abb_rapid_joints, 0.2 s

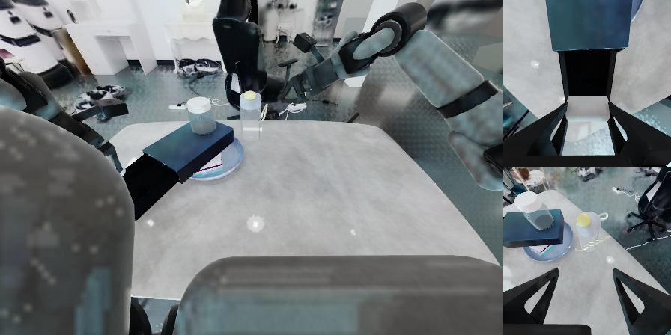R joints -48 41 -20 -115 57 69 -18, 579 -63 227, 46 59 -67, 78 -63 -2, 89. L joints -64 112 -53 -131 53 53 -44, 351 374 168, 22 -12 -97, -59 -81 -3, 55. Torso joints 469. Base. Camera 65 59 447, 70 -1 -72, -1 -100 0
T_ROB_R: MoveAbsJ [-47.9,41.1,-20.4,-115.2,57.0,69.2,-18.2], vmax, fine, tool0;
T_ROB_R: g_MoveTo 88.8;
T_ROB_L: MoveAbsJ [-63.7,111.7,-52.9,-131.3,52.8,53.2,-44.2], vmax, fine, tool0;
T_ROB_L: g_MoveTo 55.4;
Set_torso [469.0];
Set_base [0.0,0.0,0.0];

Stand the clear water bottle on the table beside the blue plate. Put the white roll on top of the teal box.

T_ROB_R: g_MoveTo 90.0;
T_ROB_L: MoveAbsJ [-61.8,110.2,-49.8,-134.3,40.7,50.8,-52.9], vmax, fine, tool0;
T_ROB_L: g_MoveTo 45.2;
